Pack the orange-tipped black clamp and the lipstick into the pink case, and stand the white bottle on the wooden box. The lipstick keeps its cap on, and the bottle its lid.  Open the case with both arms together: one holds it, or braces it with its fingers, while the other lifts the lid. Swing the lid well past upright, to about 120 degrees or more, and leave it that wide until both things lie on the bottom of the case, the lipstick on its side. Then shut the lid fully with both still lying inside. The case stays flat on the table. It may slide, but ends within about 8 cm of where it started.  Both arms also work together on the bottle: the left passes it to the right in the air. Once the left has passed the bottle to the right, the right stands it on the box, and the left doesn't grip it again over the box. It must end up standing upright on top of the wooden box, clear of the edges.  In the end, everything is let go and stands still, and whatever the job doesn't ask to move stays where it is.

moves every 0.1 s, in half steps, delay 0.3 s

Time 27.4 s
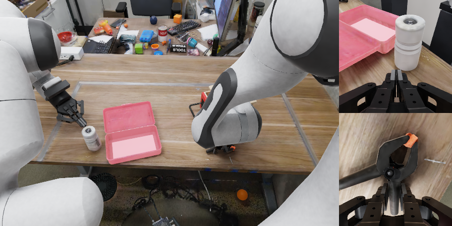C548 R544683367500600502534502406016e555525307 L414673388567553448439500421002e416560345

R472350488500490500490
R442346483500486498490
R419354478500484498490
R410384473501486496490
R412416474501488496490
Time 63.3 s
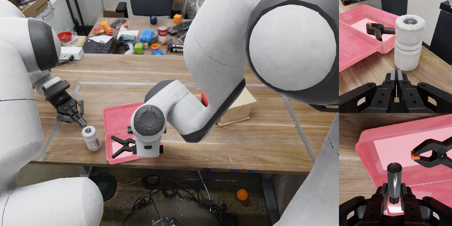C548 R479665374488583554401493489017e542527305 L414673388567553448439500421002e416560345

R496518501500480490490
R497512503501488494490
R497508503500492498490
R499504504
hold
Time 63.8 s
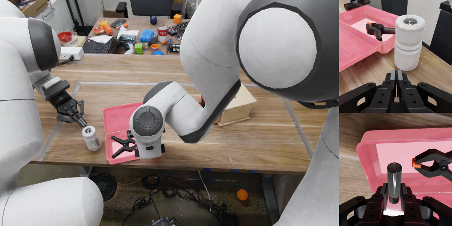C548 R478668374488584552402500479017e541528307 L414673388567553448439500421002e416560345

R501502504
R501502504
R501502504
R501502504
R501502504
R501502504
R501502504
R503502505
R503500503
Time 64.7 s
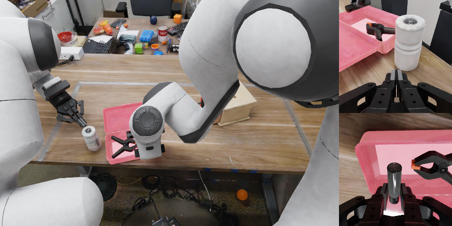C548 R477668374488585552403500477017e541528307 L414673388567553448439500421002e416560345

hold
hold
hold
R503508507 L510474512509508504499
R504518511498502502490 L517450524519514508499
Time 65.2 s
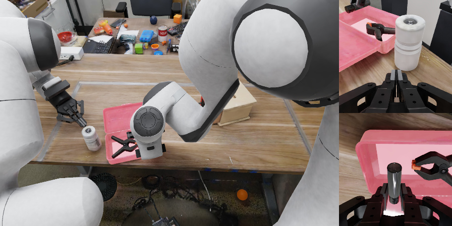C548 R477668374487584552403501475017e540529308 L414673388567553448439500421002e417559345

R504522511 L521438527522516511499
R502530509 L531432536526522514499
R501532506 L540438540527528518499
R499530504 L538452533525528518499
R499530506 L543466538524532520499
R501528506 L542474540524532520499
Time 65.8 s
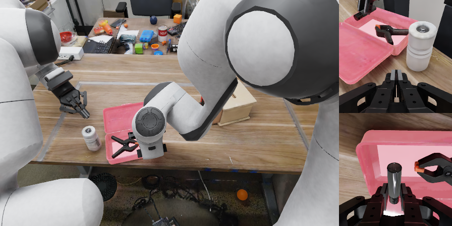C548 R478672375487585552403501475017e539530310 L419664396562562452435507425002e421553342

R500526508502504500490 L535482537521530517499
R501524506 L537484543520532519499
R500524508 L538484548522534519499
R500520508504504501490 L534486549520532519499
R498518508504504501490 L537488555520534519499
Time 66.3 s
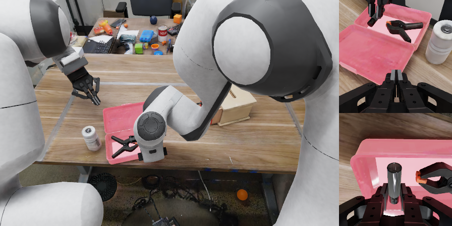C548 R478677375487585550403500475017e537533314 L429658407549574454424510436002e429547339

R497516505504504501490 L539492562522536521499
R497512505504504501490 L532494558520532521499
R497508505506504501490 L539502562520534521499
R495504505506504501490 L541508565518536522499
R495502505504504501490 L536514559516532522499
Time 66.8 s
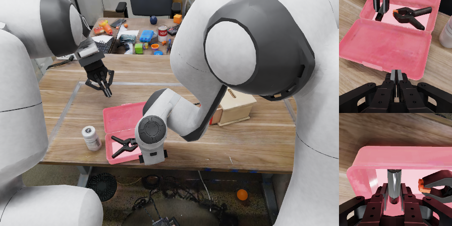C548 R478681375487586550403500475017e535535316 L440656417534584459414511450002e435546339

R495502503504504501514 L536538551515534524499
R497502503504504501511 L535562543517536526499
R497502503504504501511 L526564532513532523499
R497500503 L515576507509524516499
R497500503 L503584486504516511499
